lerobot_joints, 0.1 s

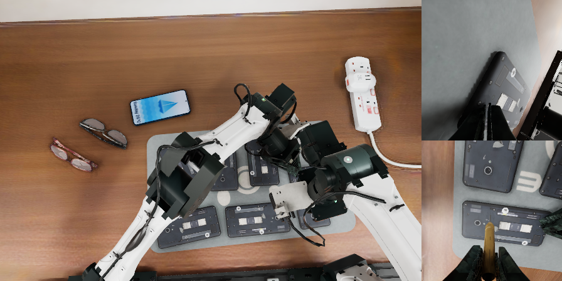R joints 16 71 52 -73 0 -87, 171 -197 115, -3 -1 -100, 97 24 -3, 10. L joints -46 148 118 -54 51 -7, 267 -198 21, -50 -60 -63, -41 -48 78, 0. Camera 35 20 886, 34 0 -94, -3 -100 -1
{"right_j1.pos": 16.2, "right_j2.pos": 70.5, "right_j3.pos": 51.9, "right_j4.pos": -72.7, "right_j5.pos": 0.3, "right_j6.pos": -86.7, "right_grip.pos": 11, "left_j1.pos": -45.8, "left_j2.pos": 148.4, "left_j3.pos": 118.1, "left_j4.pos": -54.4, "left_j5.pos": 50.9, "left_j6.pos": -7.1, "left_grip.pos": 0}

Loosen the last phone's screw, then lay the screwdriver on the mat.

{"right_j1.pos": 14.5, "right_j2.pos": 70.6, "right_j3.pos": 54.2, "right_j4.pos": -73.8, "right_j5.pos": -0.2, "right_j6.pos": -48.6, "right_grip.pos": 0, "left_j1.pos": -46.1, "left_j2.pos": 149.0, "left_j3.pos": 118.4, "left_j4.pos": -55.0, "left_j5.pos": 49.3, "left_j6.pos": -7.1, "left_grip.pos": 0}
